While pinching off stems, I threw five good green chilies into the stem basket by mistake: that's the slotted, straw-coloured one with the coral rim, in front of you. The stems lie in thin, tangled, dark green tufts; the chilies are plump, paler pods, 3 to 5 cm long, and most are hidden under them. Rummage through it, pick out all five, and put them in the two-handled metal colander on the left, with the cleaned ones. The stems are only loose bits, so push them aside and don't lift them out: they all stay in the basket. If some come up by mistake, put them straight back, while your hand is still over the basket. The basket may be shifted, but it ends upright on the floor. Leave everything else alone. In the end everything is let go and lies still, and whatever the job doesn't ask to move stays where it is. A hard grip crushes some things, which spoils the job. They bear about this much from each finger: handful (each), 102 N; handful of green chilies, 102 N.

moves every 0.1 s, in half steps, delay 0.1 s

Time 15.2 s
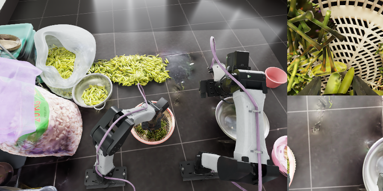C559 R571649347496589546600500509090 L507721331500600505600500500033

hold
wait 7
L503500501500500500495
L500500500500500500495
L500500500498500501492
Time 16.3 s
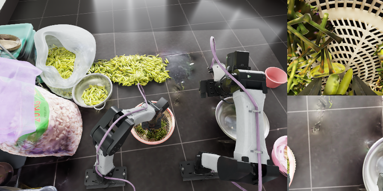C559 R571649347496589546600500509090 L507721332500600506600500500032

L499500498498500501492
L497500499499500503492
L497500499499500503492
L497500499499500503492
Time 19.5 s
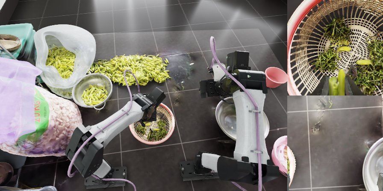C559 R571649347496589546600500509090 L500690334500597525600501499015

hold
hold
hold
hold
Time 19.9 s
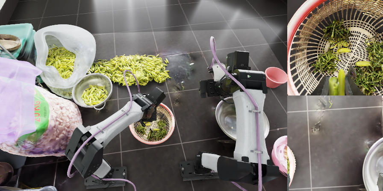C559 R571649347496589546600500509090 L500690334500596526600500500015

L484500510
L469496521498498501500
L430490548497494499500
L401486567497494499500
L379484583497494497500
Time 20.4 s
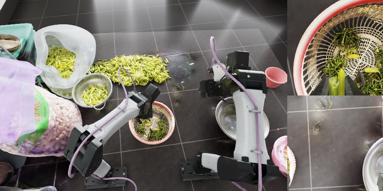C559 R571649347496589546600500509090 L495690338498596526600501502015

L376482593499498496500
L380482600500502494500
L382494603498504494500
L381504602496506495500
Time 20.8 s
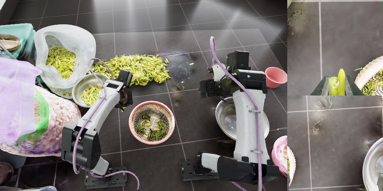C559 R571649347496589546600500509090 L468687354495596526599502514015

L380506604496506495500
L381502606498504494500
L380500604495504493500
L380514600495502493500
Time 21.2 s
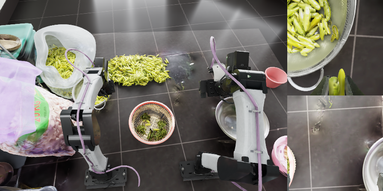C559 R571649347496589546600500509090 L444687372493597525598502519015

L380528593494502494500
L403566573491500493500
L423594559490500491500
L456610537492500490500
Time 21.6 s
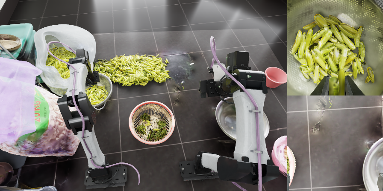C559 R571649347496589546600500509090 L423692387491597524597503523015

L475610532497500491500
L489588529502498493500
L495578527504498494500
L497564522504498492500
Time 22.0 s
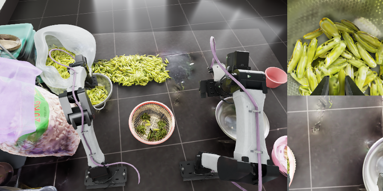C559 R571649347496589546600500509090 L417705390492598520597503525015

L497554516502498493500
L500540513502498493514
L503530508500500494511
L506528504499500492506
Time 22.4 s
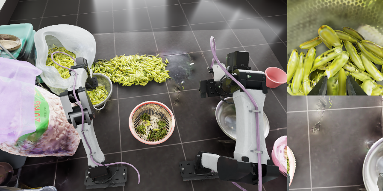C559 R571649347496589546600500509090 L416710392492597522597503525023

L505526502499500492500
L505528502497500492500
L504528501497500492500
L504524501497500492500
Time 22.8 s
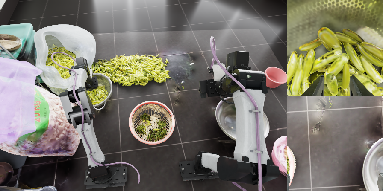C559 R571649347496589546600500509090 L416711392492597522597502525026

L504514501
L503504503
L501496504
L501496502
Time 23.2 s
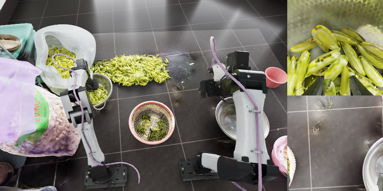C559 R571649347496589546600500509090 L417714392495598521597499525026

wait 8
L504480499501506502500
L508462497499512503500
L519416489497530503500
L533374480497546503500
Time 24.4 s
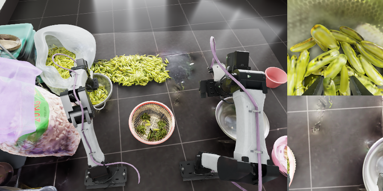C559 R571649347496589546600500509090 L417713392496598521597500523026

L567358455495564504500
L599352427492576503500
L635382403491582503500
L656422390488584502500
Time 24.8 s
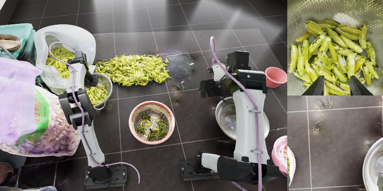C559 R571649347496589546600500509090 L424695388499598520600502496026

L661468379486580503500
L654490384486574503500
L648492390491572503500
L645482400496570501500
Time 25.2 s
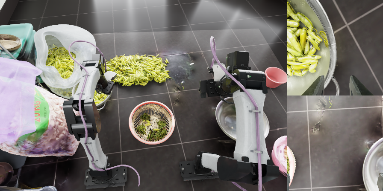C559 R571649347496589546600500509090 L450691370504599511590501456026

L642478403501568502500
L641480401500566500500
L639486400498566501500
L636490399496564501500
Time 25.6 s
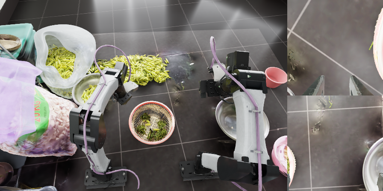C559 R571649347496589546600500509090 L474689354506600507568501427026

L619512405494560502500
L602532411494554502500
L570554433496538501500
L552564454500526500500
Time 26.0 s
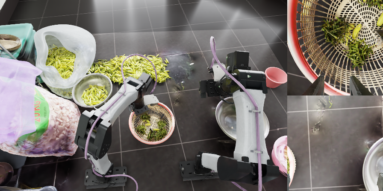C559 R571649347496589546600500509090 L495693340505600501541499409026

L532560476501516497500
L525556487501512497500
L517542494501508497500
L514534491499508498500
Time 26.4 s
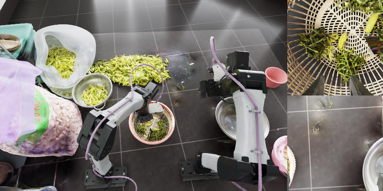C559 R571649347496589546600500509090 L499702336505600501533499406026

L507520491
L505512490
L502510487
L501510485494504502500
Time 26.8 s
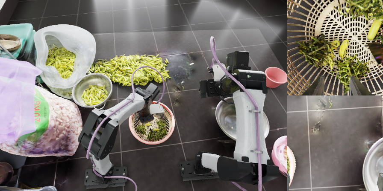C559 R571649347496589546600500509090 L501704337507600502532500405026

L500510483494504502500
L499508485494502502500
L498506488
L498502494
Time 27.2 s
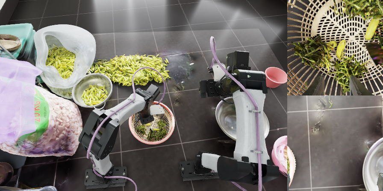C559 R571649347496589546600500509090 L501705335506600501531499405026

hold
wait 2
L502514493
L504530488
L506544487
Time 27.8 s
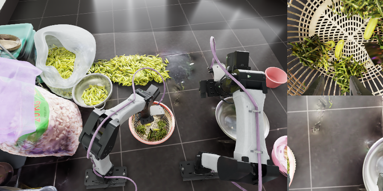C559 R571649347496589546600500509090 L501706334506600500531498405026

L511550496
L513542506505498496500
L514536514507496495500
L512524517507496495500
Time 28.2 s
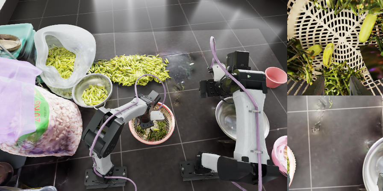C559 R571649347496589546600500509090 L501714331504600497529496404026

L512518515507496495500
L508508512505496496500
L508504510505496496500
L505500509504496499500
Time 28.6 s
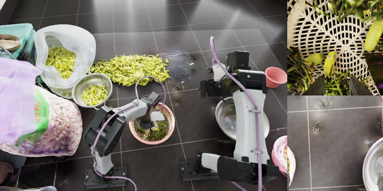C559 R571649347496589546600500509090 L501717332505600498529497404026

L505500507
L504500505
L505500507
L503498508
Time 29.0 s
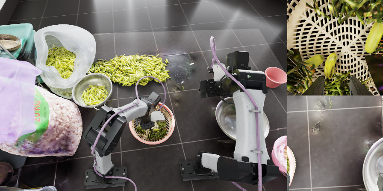C559 R571649347496589546600500509090 L502717332505600499529497404026

L502498506
L502498506
L501498504
L499498504
